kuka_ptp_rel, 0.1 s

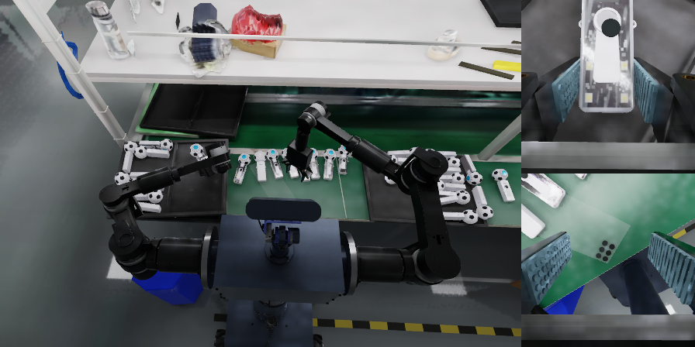R joints 4 89 -53 94 93 86, 446 -82 208, 0 0 -100, -56 -83 0, 68. L joints 10 54 -98 135 -92 81, 510 327 142, 48 37 -79, 60 -80 -1, 41. Camera -199 33 1321, 50 3 -86, 5 -100 -1

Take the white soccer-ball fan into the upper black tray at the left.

R: GRIP(70.2)
L: PTP_REL {A1 0.00, A2 -0.21, A3 -0.21, A4 0.00, A5 0.07, A6 -0.11}
L: GRIP(30.6)
